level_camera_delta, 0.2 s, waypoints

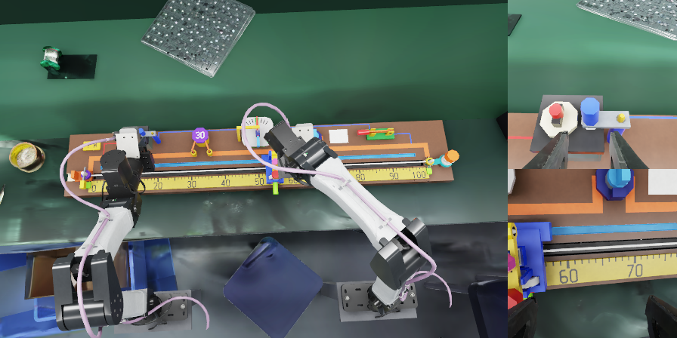R 127 920 275, 15 94 30, 99 -16 1, 70. L -320 948 346, -4 48 88, 100 0 4, 25. Camera 1084, 0 96 27, 100 0 0

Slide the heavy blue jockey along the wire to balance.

R472499485499497517501 L500500500500500500499
